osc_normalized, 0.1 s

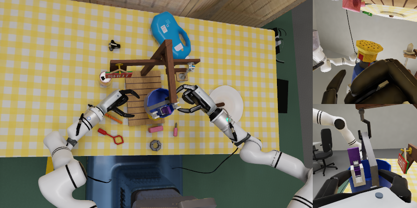R 431 -11 288, -23 97 -1, 97 22 -10, 46, tips -7 68 134, -6 134 142, -14 89 85, -32 88 81, -51 93 79. L 425 120 153, -27 -96 11, 94 -29 -17, 71, tips 13 52 135, 14 140 143, 20 86 84, 37 87 77, 56 94 73. Camera 347 258 1032, 10 -25 -96, -1 -97 25

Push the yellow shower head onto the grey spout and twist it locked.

[-0.009, -0.004, 0.003, -0.010, -0.019, -0.067, 0.33, 0.000, 0.000, 0.000, 0.000, 0.000, 0.000, 0.000, 0.000, 0.000, 0.000, 0.000, 0.000, 0.000, 0.000, 0.000, -0.002, -0.002, -0.002, 0.000, 0.000, 0.000, -0.48, 0.000, 0.000, 0.000, 0.000, 0.000, 0.000, 0.000, 0.000, 0.000, 0.000, 0.000, 0.000, 0.000, 0.000, 0.000]
